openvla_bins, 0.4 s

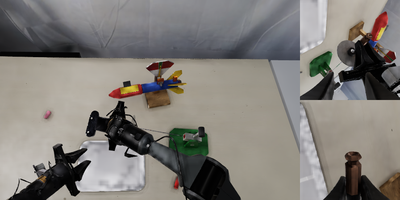R -125 88 832, -19 4 98, 19 -98 8, 17. L -206 178 716, 50 -36 79, -21 -93 -29, 34. Camera 926, 4 -48 -88

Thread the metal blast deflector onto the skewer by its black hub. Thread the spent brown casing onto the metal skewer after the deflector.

129 129 128 127 128 130 0 128 128 128 128 128 128 89
